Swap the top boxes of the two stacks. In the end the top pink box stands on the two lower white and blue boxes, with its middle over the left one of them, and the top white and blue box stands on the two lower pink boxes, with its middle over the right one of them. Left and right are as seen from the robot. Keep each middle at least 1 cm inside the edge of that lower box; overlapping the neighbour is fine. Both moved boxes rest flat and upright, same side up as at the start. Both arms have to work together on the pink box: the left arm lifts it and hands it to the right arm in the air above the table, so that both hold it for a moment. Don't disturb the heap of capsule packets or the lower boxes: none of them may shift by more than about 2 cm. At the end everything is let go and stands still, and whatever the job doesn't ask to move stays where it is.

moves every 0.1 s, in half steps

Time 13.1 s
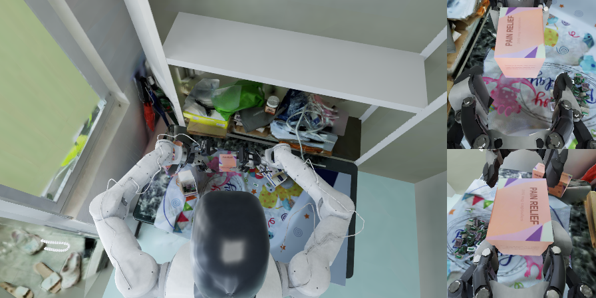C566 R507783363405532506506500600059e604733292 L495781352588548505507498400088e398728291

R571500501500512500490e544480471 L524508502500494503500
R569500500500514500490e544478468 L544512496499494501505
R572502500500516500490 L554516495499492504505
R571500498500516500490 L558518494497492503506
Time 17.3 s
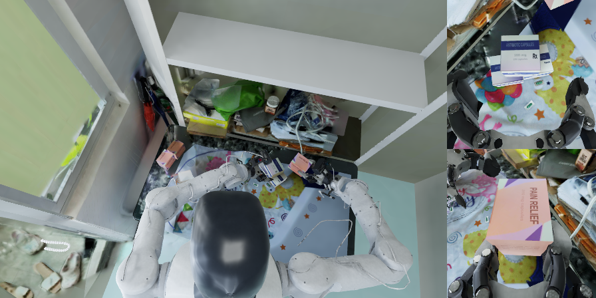C566 R596785360430532564567500574058e632720251 L560801354572558537547499412119e441743299

L515526510500498500500
L524542513
L528554515
L529558516499500501488
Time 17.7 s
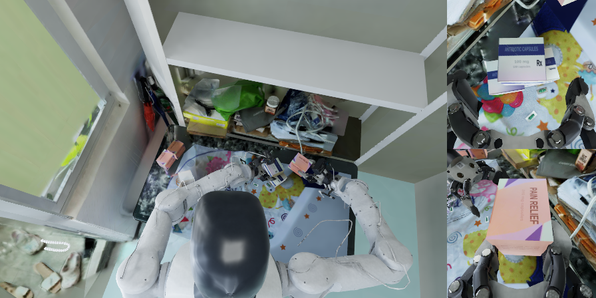C566 R596785360430532564567500574058e632720251 L565809357573558538547499412117e451744297

L531558517500498503488
L525544515500498503486
L518532507499500501492
L506518506499500501460
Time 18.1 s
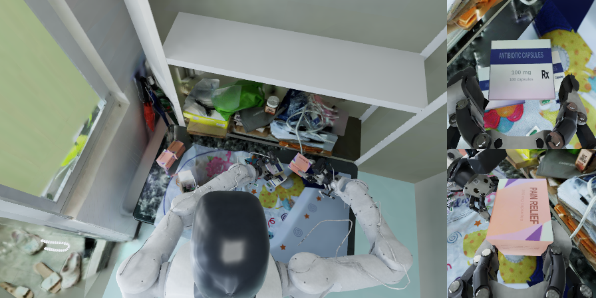C566 R596785360430532564567500574058e632720251 L570816360572558538547499412095e464744293

L499508501499498501460
L497502500500498500460
L497504500500500500460
L497504500500500500460
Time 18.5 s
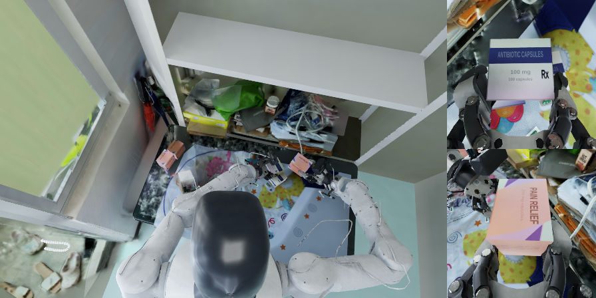C566 R596785360430532564567500574058e632720251 L570816360572558538547499412078e465744293

L497504500499500501460
L497484500
L497466500
L489442503
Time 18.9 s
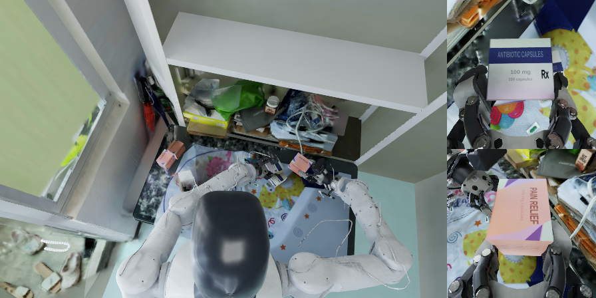C566 R596785360430532564567500574058e632720251 L569813360571560538548499412078e460743295

L480428503
L470432507
L467440507
L482466504e467504504
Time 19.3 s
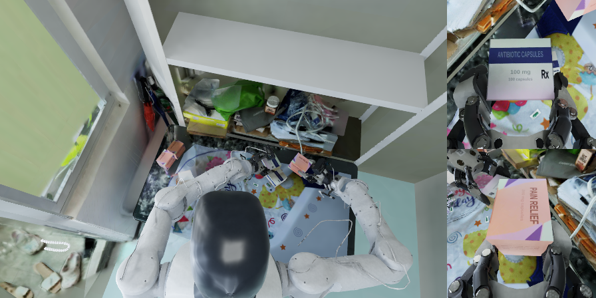C566 R596785360430532564567500574058e632720251 L563802361571559538548499412078e449741299

L497486503e492508497
L504496496
L504496499
L504496499
L503496500
L501498499
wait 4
L484500504501498499490
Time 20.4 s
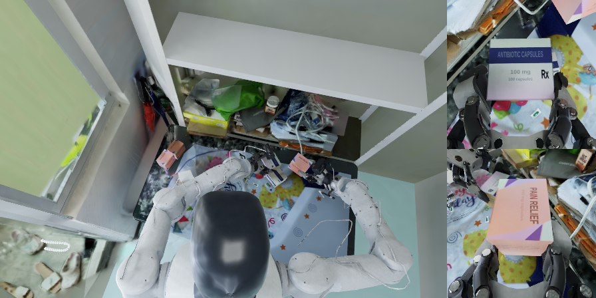C566 R596785360430532564567500574058e632720251 L562801361572559538547499412078e447742299

L467500507501494499490
L445502515500492500490
L436502515499492501490
R490512504500506500490 L430502517499490501490
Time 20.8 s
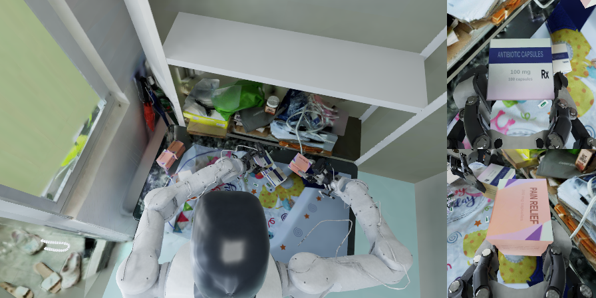C566 R596786360431531565568500573058e632720251 L552801364570559542552499415078e438743298

R483526508500512500490 L433502515500490500490
R469540505497516500490 L432502513500490500490
R460548508497518500490 L432502513500490500490
R452550508499516501490 L433502515500490500490e452514482
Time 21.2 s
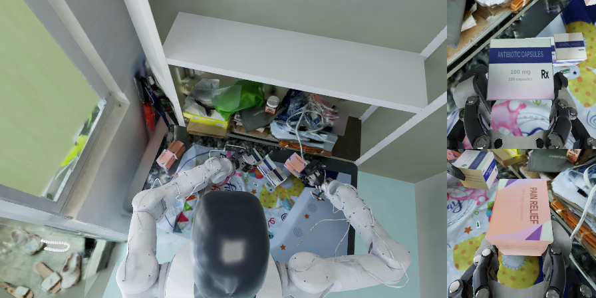C566 R592793362440532574577499563058e632721252 L538801367566558547558499419078e427744296

R453550509499516501490 L433502515500490500490e455514480
R450546509499514501490 L432502513500490500490
R447542512499512501490 L429502516501490501490
R442536515499510501490 L430502515500490503490
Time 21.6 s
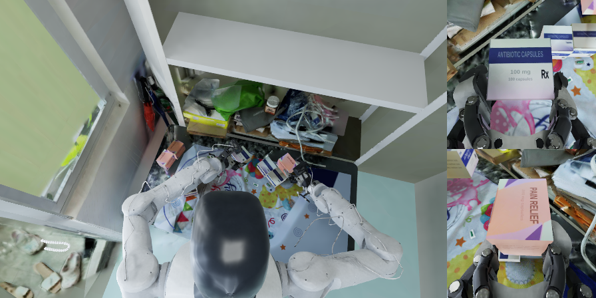C566 R584802365449532580584499554058e630726256 L525801370563558551564499423078e418745293

R439530515499508501490 L432502516500490500490
R435520516 L432502516500490500490
R436514517 L430502515500490500490
R436512520 L433500515500490500490e465506475
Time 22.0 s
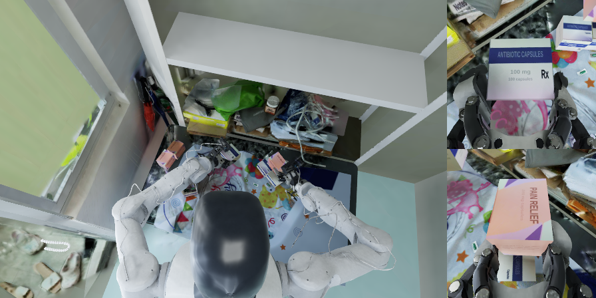C566 R573806368451532581586500551058e627730262 L511801374559558556569499428078e410745289

R437512522 L432500516500490500490e469508474
R459516515e483530517 L432502513500490500490
R477520508e487526507 L430502515500490500490
R494524503 L432502516500490500490
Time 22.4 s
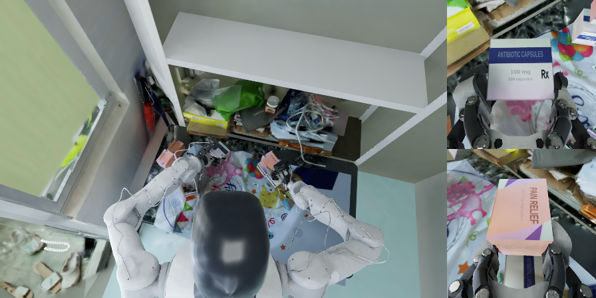C566 R566810371451532581586500552058e624735265 L497801377555558560574499433078e403745285

R496518501 L432502516500490500490
R497512503 L430502515500490500490
R496510501 L430500515500490500490
R494510500 L432500516500490500490
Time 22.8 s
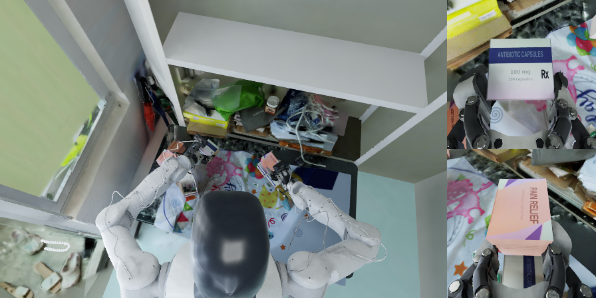C566 R566813371451532581586500551058e623737266 L484802381551558563579498438078e398743281

R496508499 L432500516500490500490
R496506499 L430502515499488501490e482504479
R496504501 L429502516500488503490e483504477
R494502500 L430504515500490500490
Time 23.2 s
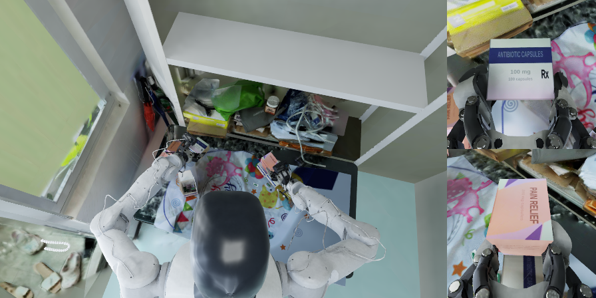C566 R566814371451532581586500551058e622737266 L471802384546559567583499444078e394743278

R494502500 L429504516500490500490
R496502499 L428504517500490500490
L429504516501492501490
L428506514500494503490
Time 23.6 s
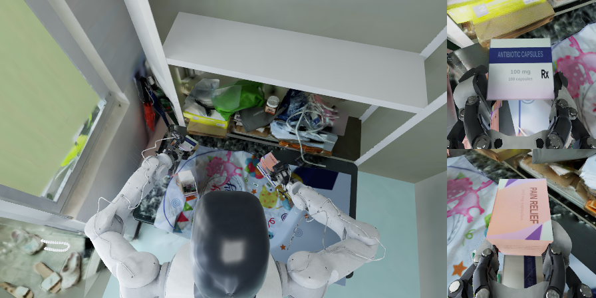C566 R566814371451532581586500552058e622738266 L457802387542558569586499449078e391741275

L429506516499494501490
L428506517
L432506516
L455504511e500506494
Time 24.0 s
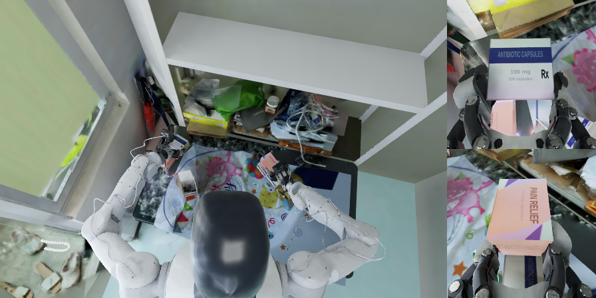C566 R565814371451532581586500552058e622738266 L444804390541559570587499450078e389740275

L463508511e503510497
L467516507
L463518508
L473512507
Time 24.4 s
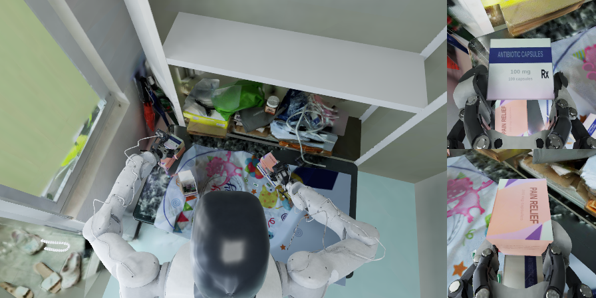C566 R565814371451532581586500552058e622738266 L437806391541559570587499451078e390741275

L487512504
L496516501
L499518501
L497520500
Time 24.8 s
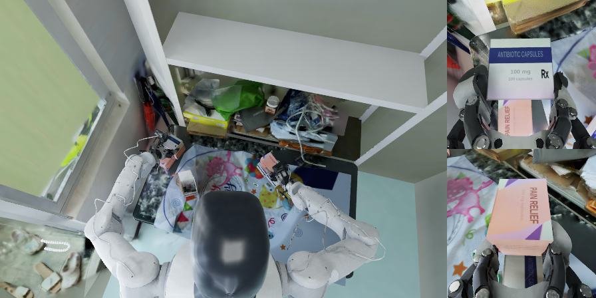C566 R565814371451532581586500552058e622738266 L436809392540559570587499451078e391742275

L497518500
L499518499
L499516499
L499510499
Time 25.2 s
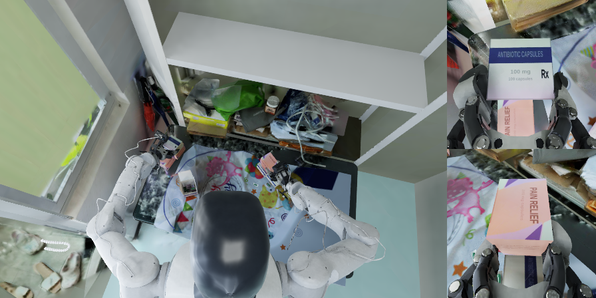C566 R565814371451532581586500552058e622738266 L436811392540558570587499451078e392743276

L499506499
L500506497
L500504497
L499504499
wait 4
R500500500500500500527 L500502500500500500521
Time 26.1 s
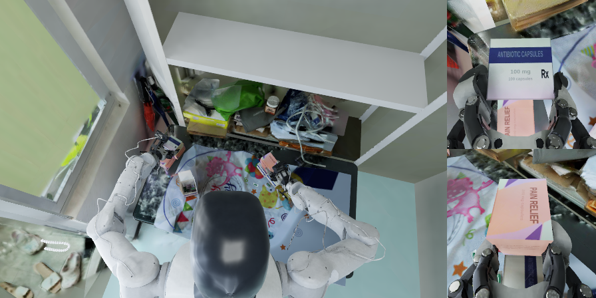C566 R565814371451532581586500552059e622738266 L436812392540559570587499451079e392743276

R500500500500500500527 L500502500500500500521
R500500500500500500522 L500500500500500500517
R501498501500500500505 L503496500
L503496500
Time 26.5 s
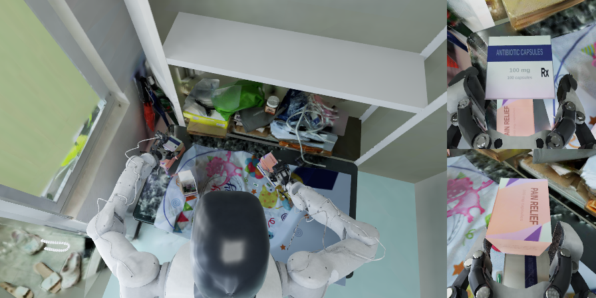C566 R565814371451532581586500552083e622737266 L436812392540559570587499451098e392743276

hold
hold
R509476489500500500510 L490476490501500499506
R516454476500500500510 L483454477501500499506
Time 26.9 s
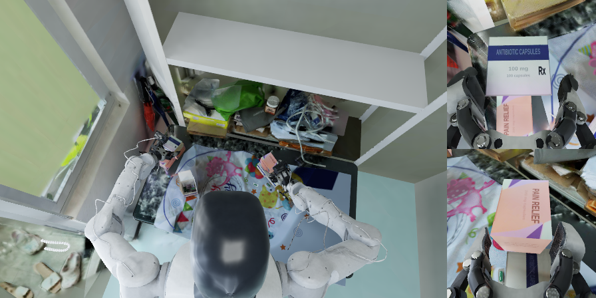C566 R566812369451533581585501552089e624735264 L435809390541559570587499451101e390741273

R530428465500502500521 L472428463500500500513
R536410457501502501516 L471414453500500500510
R535410458503502500522 L471412453501500501513
R529418461503500500514 L475422454501502501508
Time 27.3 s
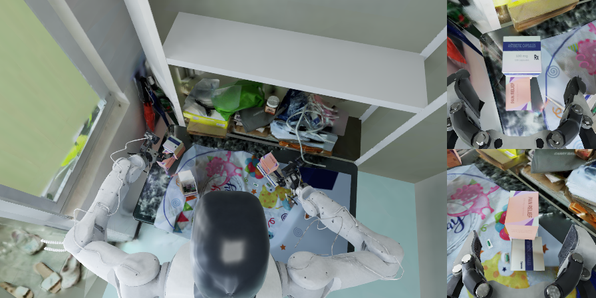C566 R572796360451532581586500552115e631725253 L429793381540559570587498451116e380733264

R516452479501500501508 L488456476501502501505
R507482496 L496488493
L504502499
hold
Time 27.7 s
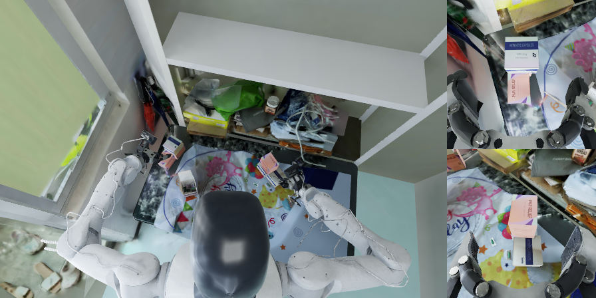C566 R573792358451532581586500552120e632721249 L427789379540559570587499451119e377730261

R504498501
R504498501
hold
hold
hold
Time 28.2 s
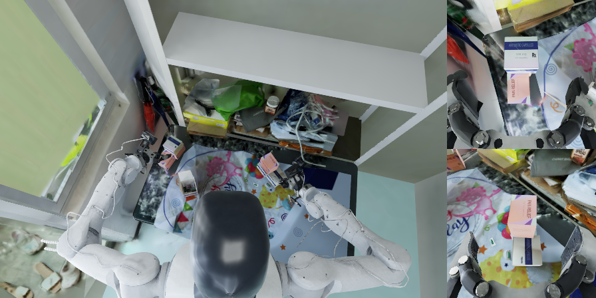C566 R574792358451532581586500551120e632721249 L428790379540559570587499451119e377730261

hold
hold
hold
hold
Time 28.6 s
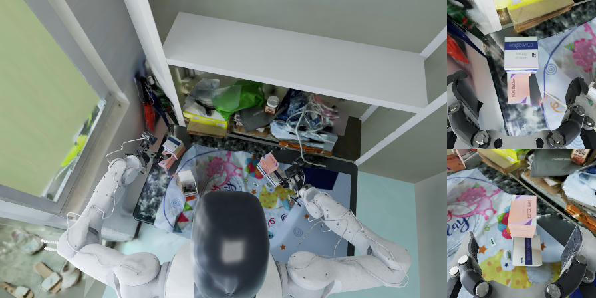C566 R574792358451532581586500551120e632721249 L428790379540559570587499451119e377730261

hold
hold
hold
hold
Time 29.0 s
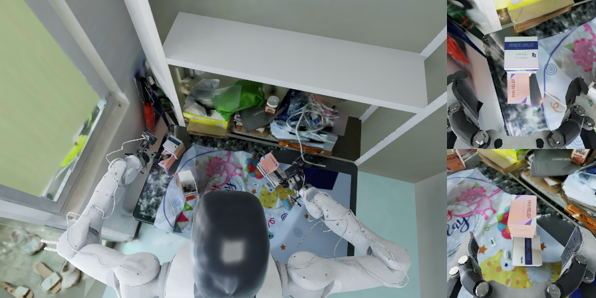C566 R574792358451532581586500551120e632721249 L428790379540559570587499451119e377730261

done
